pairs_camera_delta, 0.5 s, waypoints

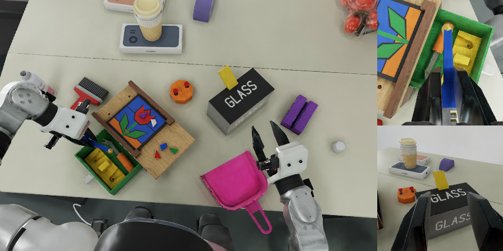R 151 6 581, -31 -87 38, 95 -30 7, 33. L -216 39 643, 55 51 66, -40 85 -33, 9. Camera 728, 0 -35 -94

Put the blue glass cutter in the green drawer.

R: position x=+0 y=+0 z=+0 rotation rx=+0.0 ry=-0.1 rz=-0.1 grip=+1 | L: position x=+30 y=+17 z=-10 rotation rx=+0.9 ry=+7.5 rz=+18.5 grip=-9
